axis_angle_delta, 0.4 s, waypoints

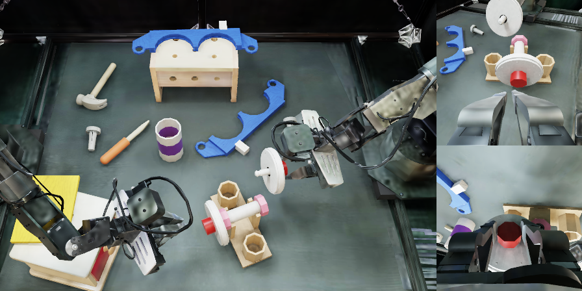R -68 -169 115, 3 58 -82, -95 -23 -20, 29. L -179 43 101, 39 -76 -52, -90 -44 -3, 6. Camera -500 -11 857, 55 -3 -84, -2 -100 2

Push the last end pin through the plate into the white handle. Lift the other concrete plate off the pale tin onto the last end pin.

right position: -2.1 -3.4 -2.6; rotation: -0.32 -0.38 0.87 7.2; gripper: 1.6
left position: -0.6 -1.6 -2.2; rotation: 0.50 0.53 -0.68 3.7; gripper: 0.6
